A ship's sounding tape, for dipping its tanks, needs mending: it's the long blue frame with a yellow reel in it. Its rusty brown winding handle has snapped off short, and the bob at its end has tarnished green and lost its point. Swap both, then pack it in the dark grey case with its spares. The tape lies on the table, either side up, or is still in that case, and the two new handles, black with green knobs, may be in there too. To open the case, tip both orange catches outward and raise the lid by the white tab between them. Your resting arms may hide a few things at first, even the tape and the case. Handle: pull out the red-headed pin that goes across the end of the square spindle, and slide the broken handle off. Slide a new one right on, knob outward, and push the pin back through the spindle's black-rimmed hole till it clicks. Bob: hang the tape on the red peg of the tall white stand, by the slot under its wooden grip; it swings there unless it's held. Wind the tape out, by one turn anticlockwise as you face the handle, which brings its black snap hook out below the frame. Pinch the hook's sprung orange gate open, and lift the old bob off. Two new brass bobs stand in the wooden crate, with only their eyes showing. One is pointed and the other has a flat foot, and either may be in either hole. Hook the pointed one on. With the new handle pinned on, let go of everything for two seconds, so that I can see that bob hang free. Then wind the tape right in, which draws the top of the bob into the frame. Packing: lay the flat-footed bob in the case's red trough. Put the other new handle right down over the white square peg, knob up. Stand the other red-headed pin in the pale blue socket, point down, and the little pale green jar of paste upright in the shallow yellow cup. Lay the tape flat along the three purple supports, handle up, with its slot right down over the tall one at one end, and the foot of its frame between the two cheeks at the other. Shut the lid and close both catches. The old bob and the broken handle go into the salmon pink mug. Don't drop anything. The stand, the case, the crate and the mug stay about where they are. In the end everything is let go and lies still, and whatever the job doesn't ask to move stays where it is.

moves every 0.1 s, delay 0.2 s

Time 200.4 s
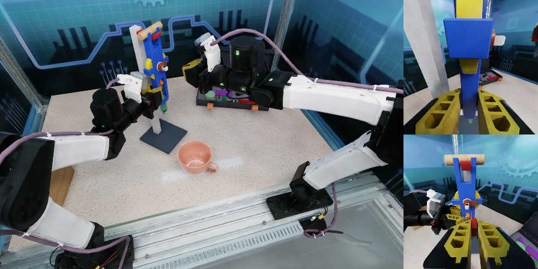C549 R493592391417517554554499584008 L471611398551498586586500449022

R522558506483506483494
R521555505484506484494
R522557504483506483494
R522560503482506483494
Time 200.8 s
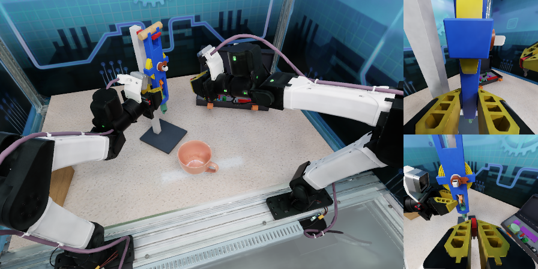C549 R498604393423533555559501581008 L471611398551498586586500449022

R522558504483506483494
R522563503482506482494
R522567503481506481494
R522565502482506482494
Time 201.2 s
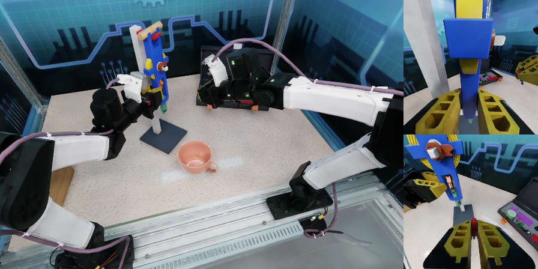C549 R503614394430547554562502578008 L471611398551498586586500449022

R523565502481506481494
R525565501481506481494
R524560501482506482494
R526560499482506482494
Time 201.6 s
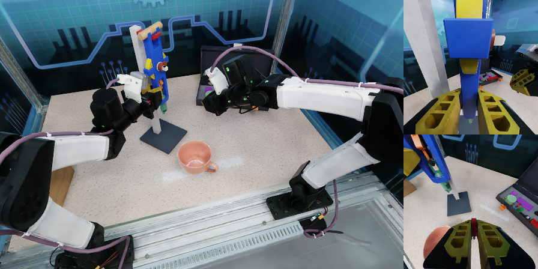C549 R508627396440562551566503575008 L471611398551498586586500449022

R527561498482506482494
R526558498483506482494
R528560497482506481494
R530561496481506481494
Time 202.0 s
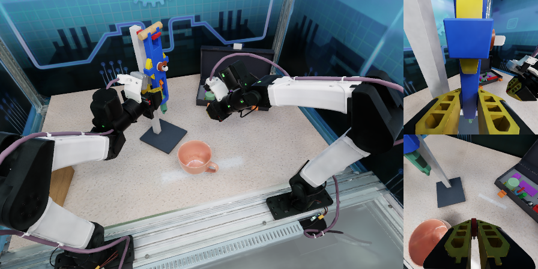C549 R513640398451574545570503571008 L471611398551498586586500449022

R527551496484506483494
R525546495485505484494
R523541494486504485494
R522542496487504486494
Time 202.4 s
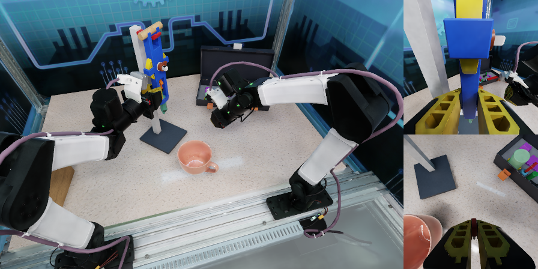C549 R518653399463585538574502567008 L471611398551498586586500449022

R521541496488504487494
R517531496491503490494
R514528495493502492494
R512527495494502493494
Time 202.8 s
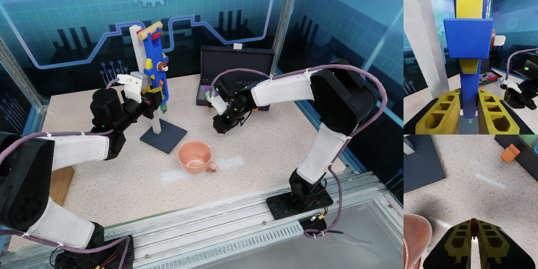C549 R521662400471590532576501565008 L471611398551498586586500449022

R511530495494502494494
R512530494494502494494
R511528494495502494494
R510525496496501495494
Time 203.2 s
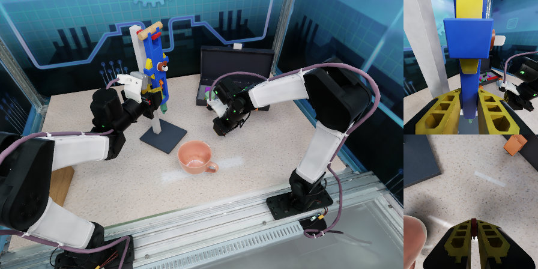C549 R522665400473591531576501565008 L471611398551498586586500449022

R510525496496501495494
R510526495495501495494
R511526495495501495494
R511524495495501495494
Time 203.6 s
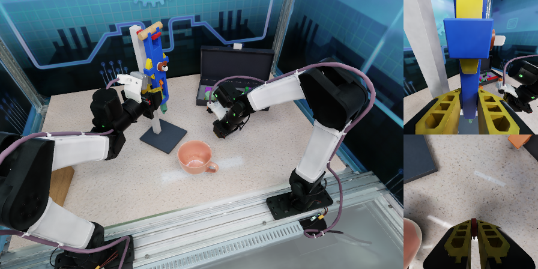C549 R522668400473591531576501565008 L471611398551498586586500449022

R511521494495501495494
R510518494495501495494
R510518493495501494494
R511518493494501494494
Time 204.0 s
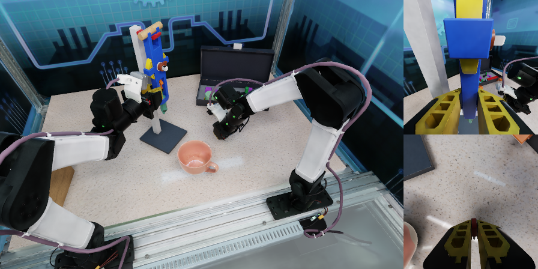C549 R522670400473591531576501564008 L471611398551498586586500449022

R511518493494501494494
R510515493495501495494
R509509494497501496494
R507505495498501497494
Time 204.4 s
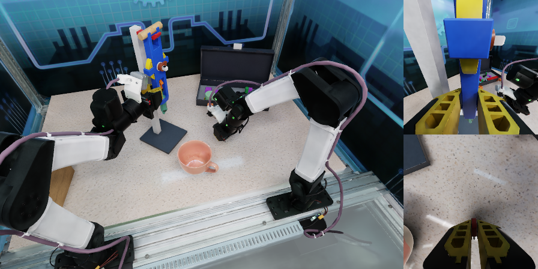C549 R523673400475592529577501564008 L471611398551498586586500449022

R505503496498500498494
R504502497
R503502497
R503502497
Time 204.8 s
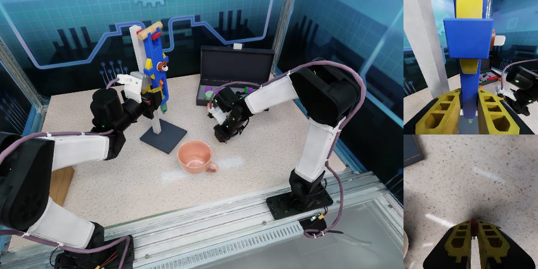C549 R524674399476593529577500564008 L471611398551498586586500449022

R502502497
R502502497
R502502497
R502502497
R502502497
R502502497
R502502497
R502502497
R502502498
R502502498
R502502498499500499524
R502502498499500499524
R500501499500500500517
R496498503
R496498503
R496498502
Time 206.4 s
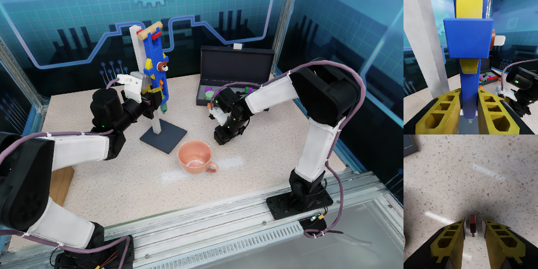C549 R526675398478594527577500564030 L471611398551498586586500449022

R496498503
R496498503
R496498503
R496498503
R496498503
R496498503
R496498503
R496498503
R497499502
R497499502
R497499502
R497499502
R497499502
R497499502
R498499502
R498499502
R498499502
R497499502
R497485501501501502500
R496471501
R491460500499504508500
R485448502498506515500
R475441505498509522500
R471441503497510526500
R472443502495511528500
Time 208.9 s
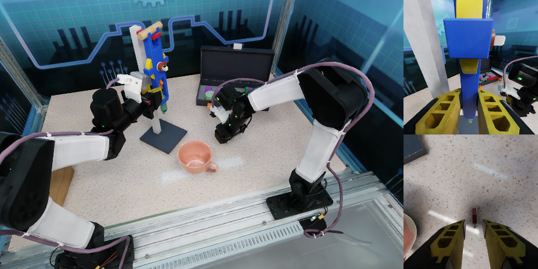C549 R525669396475594525578504562030 L471611398551498586586500449022

R472443501494512529500
R470440502495512530500
R468437502495512530500
R467435503496511531500
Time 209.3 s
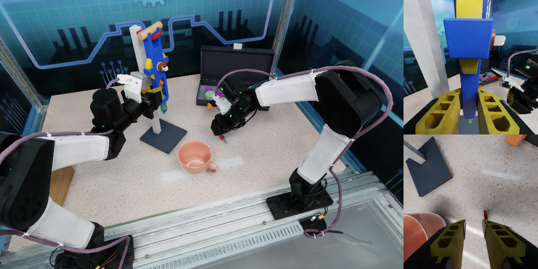C549 R520659395459588523581523554030 L471611398551498586586500449022

R465433504497511532500
R464430506498511534500
R464428506499511534500
R465428505499511534500
